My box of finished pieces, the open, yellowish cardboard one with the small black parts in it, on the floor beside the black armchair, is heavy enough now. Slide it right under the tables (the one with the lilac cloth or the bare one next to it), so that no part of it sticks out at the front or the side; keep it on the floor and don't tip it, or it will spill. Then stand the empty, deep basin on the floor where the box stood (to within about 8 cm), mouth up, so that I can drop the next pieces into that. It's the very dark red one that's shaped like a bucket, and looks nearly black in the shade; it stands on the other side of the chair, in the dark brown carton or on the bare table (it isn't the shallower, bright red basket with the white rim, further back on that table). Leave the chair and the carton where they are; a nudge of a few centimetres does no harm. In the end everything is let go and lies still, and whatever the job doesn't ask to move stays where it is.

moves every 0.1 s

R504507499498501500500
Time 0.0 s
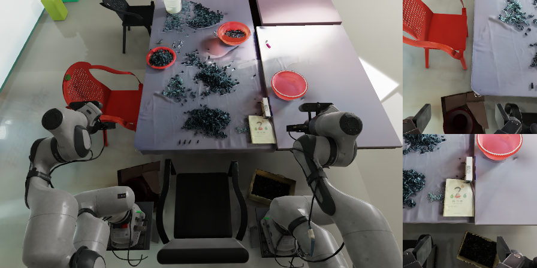C562 R614725375499588547600501501089e606675225 L389728379501589545600497504089e413674232

R508514497495503499500
R516527495491505499500
R523536493488507498500
R532550490483510498500
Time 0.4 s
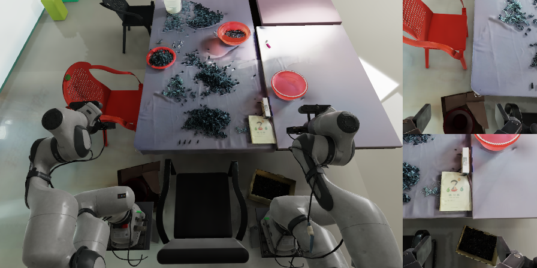C562 R616730375500591542600501499089e604672227 L389728379501589545600497504089e413674232

R538560487480511497500
R540567485479512498500
R540570484479512499500
R539571485481511501500
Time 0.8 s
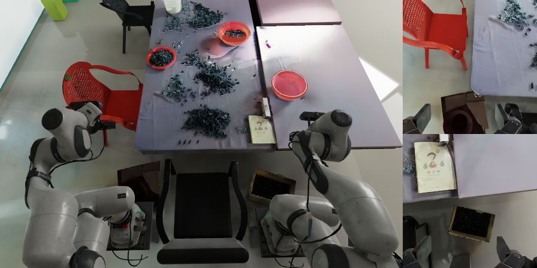C562 R627751369505598521599497488089e601661240 L389728379501589545600497504089e413674232

R538571485482510501500
R536571484484509502500
R535572483485508503500
R533572482486507504494
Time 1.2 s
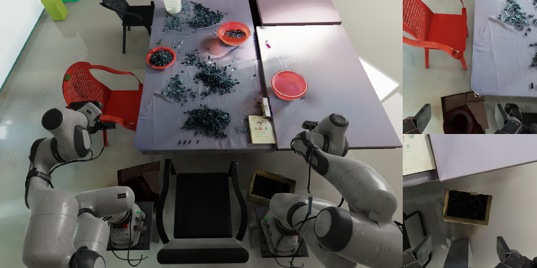C562 R636772363503600505598498479088e603652259 L389728379501589545600497504089e413674232

R532573480487506505494
R531573479489504506493
R531573478490503507500
R529573477492503509495
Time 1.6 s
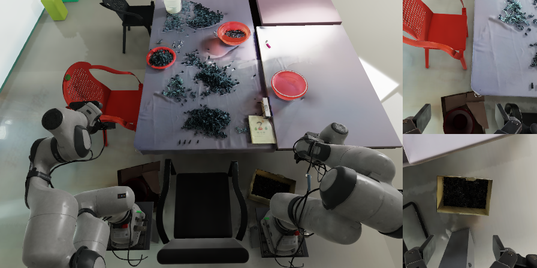C562 R643794356495600494597503474080e609648281 L389728379501589545600497504089e413674232

R528573477493502510500
R528574478494502510495
R528574479494501509500
R528576479494500509495
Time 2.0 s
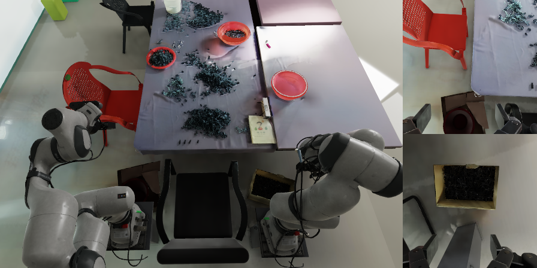C562 R648814348483598490594514469074e617652307 L389728379501589545600497504089e413674232

R529578477494500509500
R526579476499501510495
R522580475504502510500
R516576474511505510495
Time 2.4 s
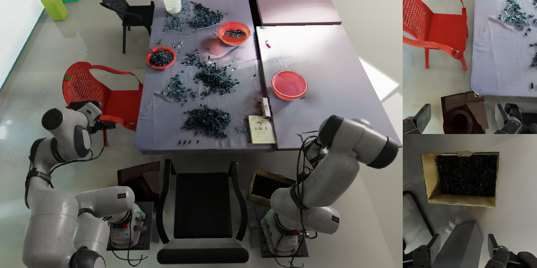C562 R653833340474596488592521468068e628663328 L389728379501589545600497504089e413674232

R511572474517507510500
R506561478522509508500
R504552482525510507500
R503543486526510505500e581547434
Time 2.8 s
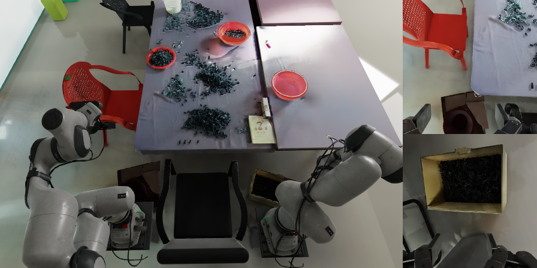C562 R653853329463592511586538465066e657680322 L389728379501589545600497504089e413674232

R503537489526510503500e567545429
R502533491526510501500
R499529494526510501500
R499525497525509501500
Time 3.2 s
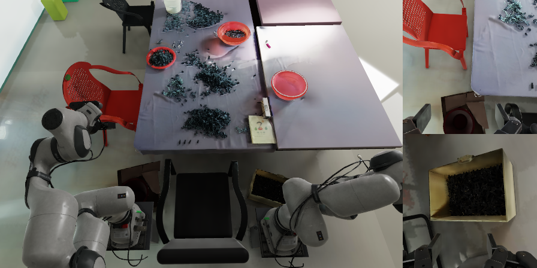C562 R651862323462585537580550467066e674692302 L389728379501589545600497504089e413674232

R500521498522509500500
R502516500517507499500
R503512500513506499500
R504507502508503499500
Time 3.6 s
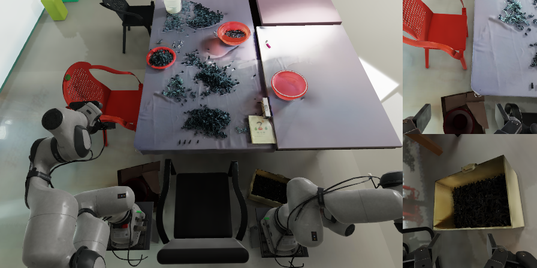C562 R650867321465577553577556470066e680701288 L389728379501589545600497504089e413674232

R505504504505501498500
R506501504503500498500
R506500504
R506499504
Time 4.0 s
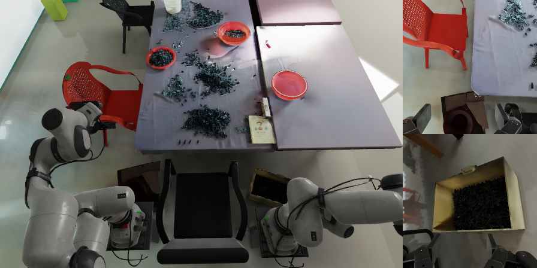C562 R650867321465576555577557471066e680702286 L389728379501589545600497504089e413674232

R505499503
R504499502
R502500501
hold
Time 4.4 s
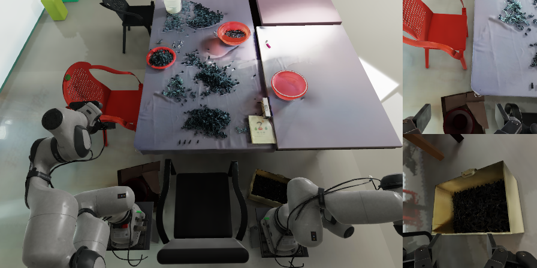C562 R651867323466576556578556472066e680702286 L389728379501589545600497504089e413674232

hold
hold
hold
hold
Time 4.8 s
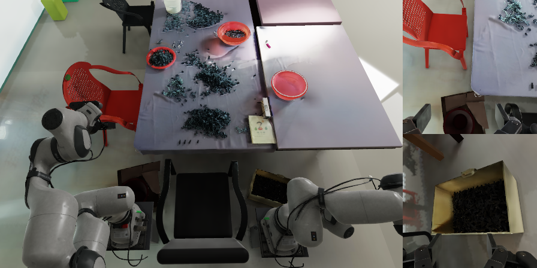C562 R651867322466576556578556471066e680702287 L389728379501589545600497504089e413674232

hold
hold
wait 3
R498505499
R495511499
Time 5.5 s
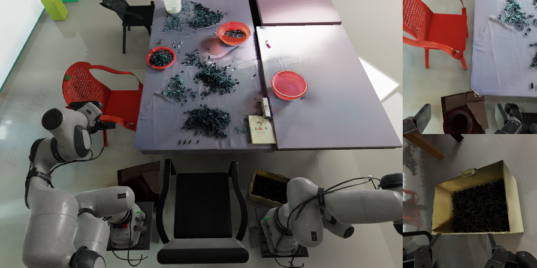C562 R651867322466576556578556472066e680702287 L389728379501589545600497504089e413674232

R490522498501500501500
R485532498
R479546497501499502500
R475556497501499503500
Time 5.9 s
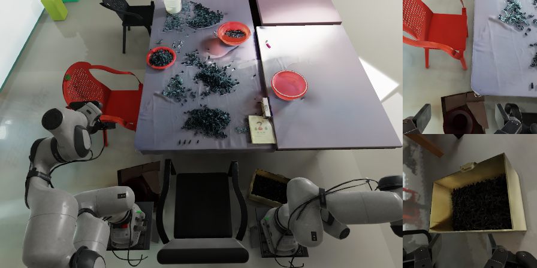C562 R647874322465575556577557472066e682710287 L389728379501589545600497504089e413674232

R473564496501498503500
R472568496
R473568497500498502500
R473567499
